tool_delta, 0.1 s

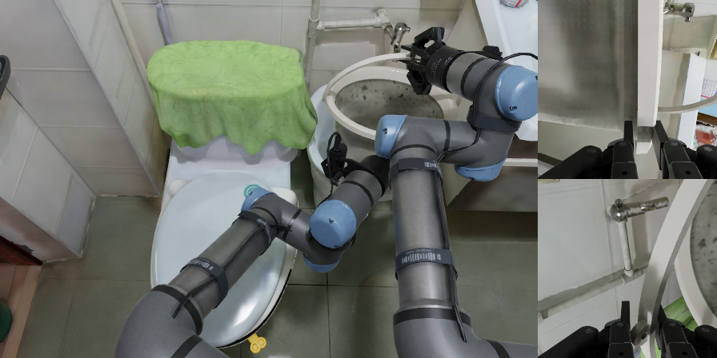R 295 666 658, -30 52 80, -5 83 -56, 20. L 287 770 499, 59 29 76, 4 -94 33, 19. Camera 1523, 0 88 47, 100 0 0

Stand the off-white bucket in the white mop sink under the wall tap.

R502496504500500500480 L503508505499500499482
